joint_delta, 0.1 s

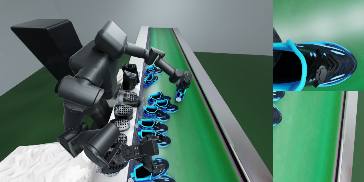R joints 25 -11 -32 -155 -3 72 43, 370 -328 209, 77 23 -59, 26 -96 -4, 108. L joints -71 20 -87 -53 150 -21 79, 602 262 82, 11 34 -93, 96 -29 0, 12. Camera 242 -412 782, -9 65 -75, 99 13 0

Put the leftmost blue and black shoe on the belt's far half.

L507475497545503514483488
